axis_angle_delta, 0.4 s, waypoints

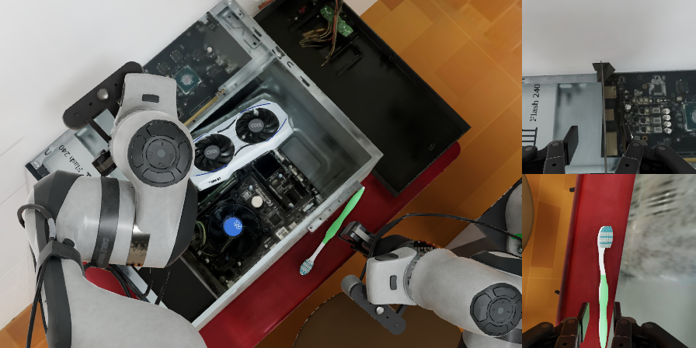R 201 -62 63, 53 8 -85, 83 16 53, 29. L 542 100 208, 40 -1 -92, -3 -100 -1, 52. Camera 209 137 1250, 15 -13 -98, -67 -74 0

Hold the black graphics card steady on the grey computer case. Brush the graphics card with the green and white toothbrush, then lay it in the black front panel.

right position: -0.3 0.3 0.1; rotation: 0.87 0.10 0.49 1.2; gripper: 3.0
left position: 0.9 -0.3 0.3; rotation: -0.39 -0.90 0.18 1.1; gripper: 5.2
